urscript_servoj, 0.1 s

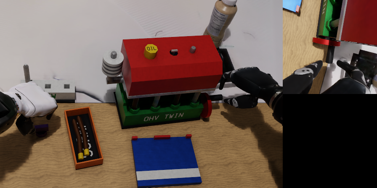R joints -34 -16 7 -4 -62 4 53, 527 -142 87, 26 27 -93, 89 31 34, 25, tips -1 92 171, -1 139 178, -14 100 120, -32 100 119, -50 103 119. L joints -48 63 -61 3 28 -8 -19, 454 298 43, 0 -1 -100, 81 -58 1, 41, tips -1 94 166, -5 149 175, 7 102 116, 26 106 115, 44 111 111. Camera 6 217 759, 60 -17 -78, -7 -98 16
servoj([-0.5953, -0.2850, 0.1143, -0.0685, -1.0891, 0.0783, 0.9225]) # right
rq_move(191) # right
set_thumb([-0.001, 0.092, 0.171]) # right
set_index([-0.001, 0.139, 0.178]) # right
set_middle([-0.014, 0.100, 0.120]) # right
set_ring([-0.032, 0.100, 0.119]) # right
set_little([-0.050, 0.103, 0.119]) # right
servoj([-0.8293, 1.0951, -1.0629, 0.0567, 0.4925, -0.1473, -0.3395]) # left
rq_move(147) # left
set_thumb([-0.001, 0.094, 0.166]) # left
set_index([-0.005, 0.149, 0.175]) # left
set_middle([0.007, 0.102, 0.116]) # left
set_ring([0.026, 0.106, 0.115]) # left
set_little([0.044, 0.111, 0.111]) # left

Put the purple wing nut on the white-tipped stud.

rq_move(176) # right
set_thumb([-0.001, 0.093, 0.171]) # right
set_index([-0.001, 0.138, 0.178]) # right
servoj([-0.8214, 1.0796, -1.0710, 0.0768, 0.5075, -0.1462, -0.3248]) # left
rq_move(132) # left
